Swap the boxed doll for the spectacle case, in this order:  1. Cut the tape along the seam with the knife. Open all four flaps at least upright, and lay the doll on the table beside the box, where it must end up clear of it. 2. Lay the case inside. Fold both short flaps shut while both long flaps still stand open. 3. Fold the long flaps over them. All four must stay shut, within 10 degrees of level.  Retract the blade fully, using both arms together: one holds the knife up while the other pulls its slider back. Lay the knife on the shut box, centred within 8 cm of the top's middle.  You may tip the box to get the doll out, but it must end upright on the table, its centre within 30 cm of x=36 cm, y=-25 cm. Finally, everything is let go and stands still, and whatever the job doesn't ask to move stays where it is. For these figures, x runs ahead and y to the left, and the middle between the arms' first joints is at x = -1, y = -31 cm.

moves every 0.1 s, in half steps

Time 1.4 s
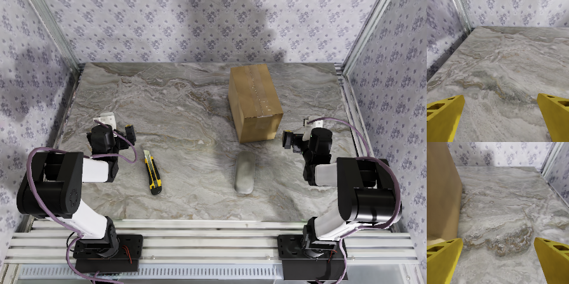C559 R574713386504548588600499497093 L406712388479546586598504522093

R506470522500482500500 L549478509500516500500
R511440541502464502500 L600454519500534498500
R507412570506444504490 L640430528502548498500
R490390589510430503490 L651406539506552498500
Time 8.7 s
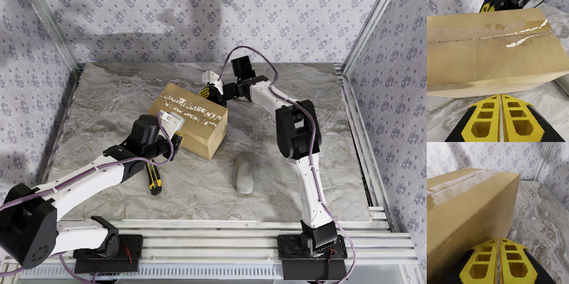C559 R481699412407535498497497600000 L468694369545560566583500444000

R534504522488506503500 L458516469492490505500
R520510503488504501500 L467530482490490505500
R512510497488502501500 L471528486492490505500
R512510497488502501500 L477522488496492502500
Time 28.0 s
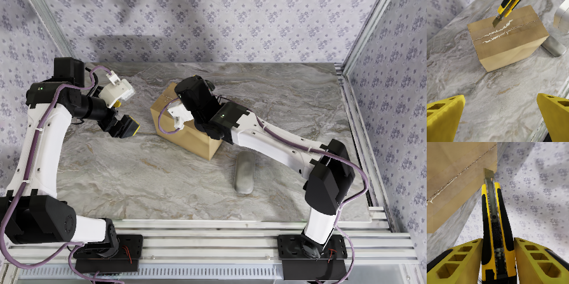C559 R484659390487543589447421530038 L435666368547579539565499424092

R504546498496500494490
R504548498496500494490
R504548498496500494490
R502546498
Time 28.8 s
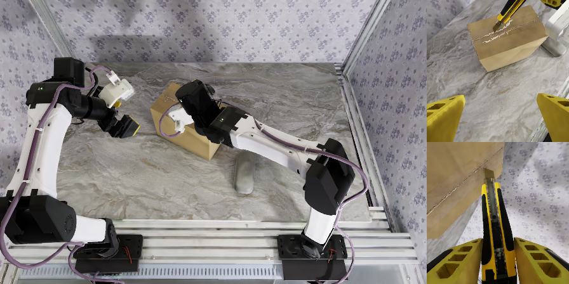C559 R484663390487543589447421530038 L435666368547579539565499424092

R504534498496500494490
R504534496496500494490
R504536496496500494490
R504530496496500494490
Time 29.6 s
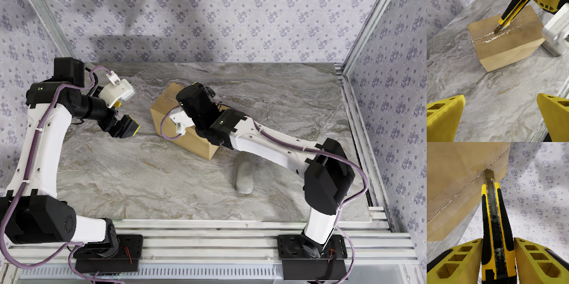C559 R484666390487544589446421531038 L435666368547579539565499424092

R500510498
R500510498
R502510498
R502510498
R502508498
R500506498
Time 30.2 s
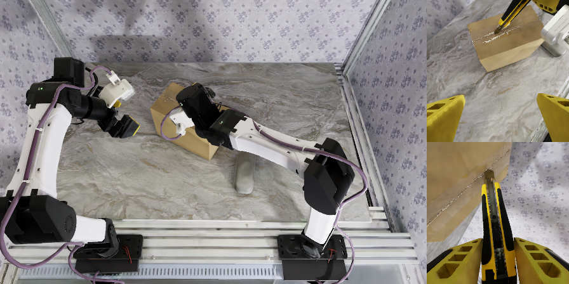C559 R485666390487544589446422531038 L435666368547579539565499424092

R500506500
R500504500
R500504498
R500504500
R500504500
R500504500
R500500500500500500490
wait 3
R506502498
R514506493
R521508490
R531508486
R541506479
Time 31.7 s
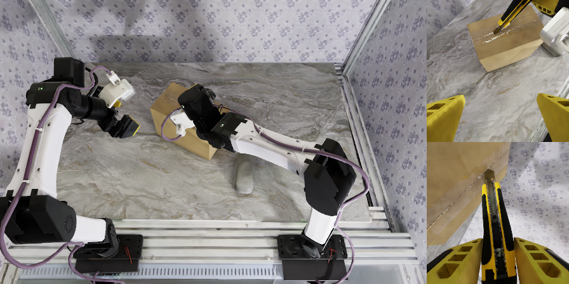C559 R485667389486542590449419530038 L435666368547579539565499424092

R548504475496500494490
R552500472495498492490
R554500472495498492490
R554500472495498490490
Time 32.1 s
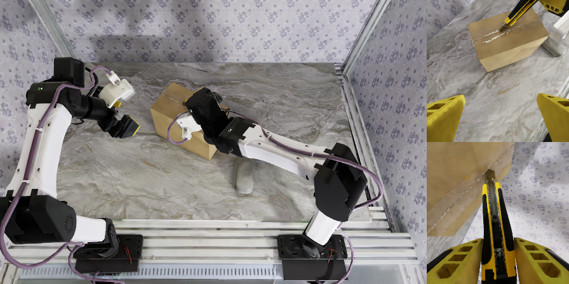C559 R490668387486542590450419530038 L435666368547579539565499424092

R552500472495498490490
R552500472495498490490
R552500470495498490490
R547502487484496497490
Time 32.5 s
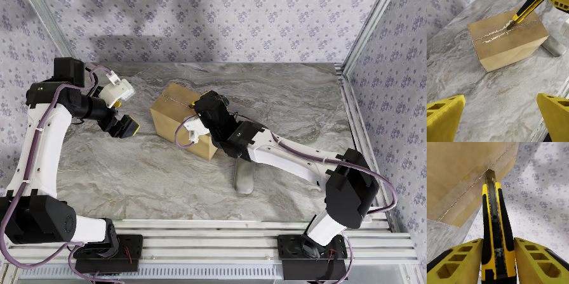C559 R495668384487542590450419531038 L435666368547579539565499424092

R540504503470496504490
R533504516461496509490
R527504518455496513490
R523512518453498517490
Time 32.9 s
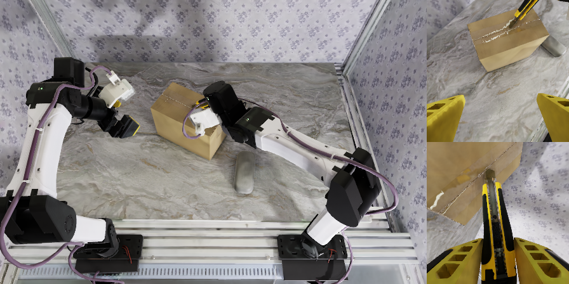C559 R498668388482555581454422543038 L435666368547579539565499424092

R521516519451498521490
R521520517450498524490
R521522515450498524490
R519524511448500524490
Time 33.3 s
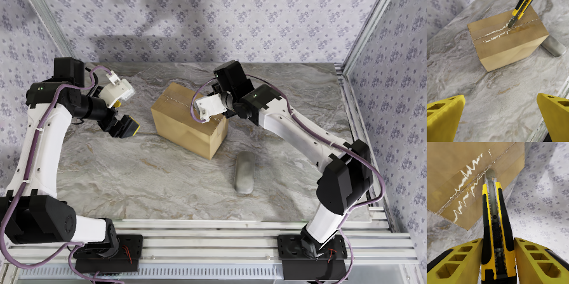C559 R501670393474570567464429560038 L435666368547579539565499424092

R519524509448500526490
R516526505448500526490
R514526501448500526490
R512518493461500519490
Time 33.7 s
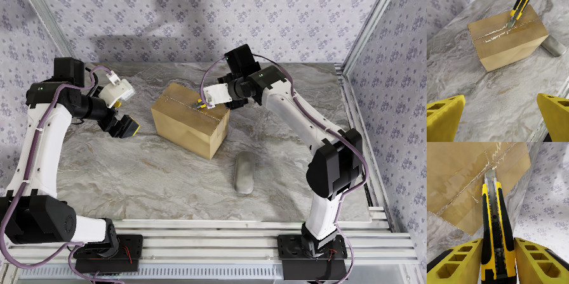C559 R503674397464580549473441576038 L435666368547579539565499424092

R509514491461498519490
R507508491463498519490
R506504494469498516490
R503488486479498512490
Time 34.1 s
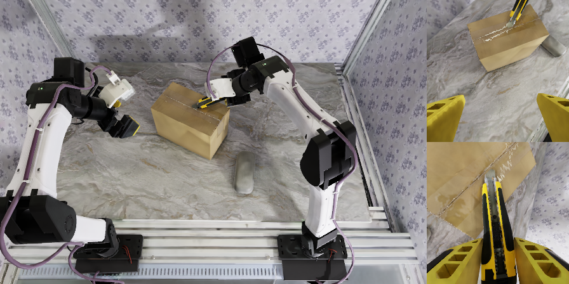C559 R504678398459583536477452584038 L435666368547579539565499424092

R501470480488500507490
R499462486494500504490
R497462490498500506490
R496462494501500508490
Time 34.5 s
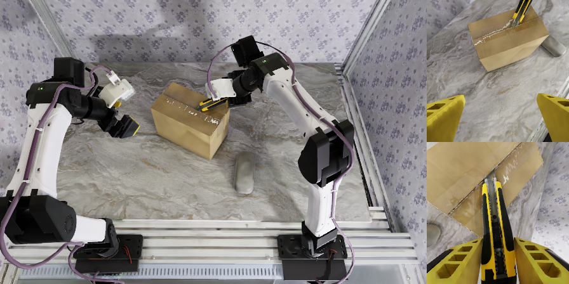C559 R504678396460586532476457587038 L435666368547579539565499424092

R494464496503500508490
R494462500505500510490
R492462501505500510490
R492466501505500510490
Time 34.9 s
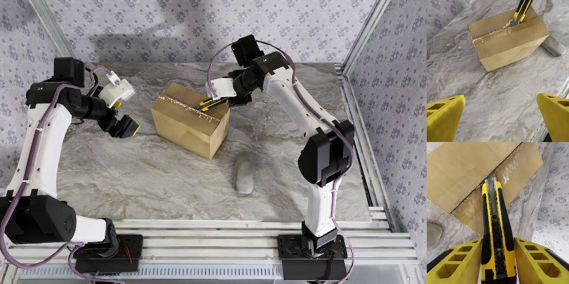C559 R504677396460586532477457587038 L435666368547579539565499424092

R494470500505498508490
R496478498504498506490
R498484498
R500488498
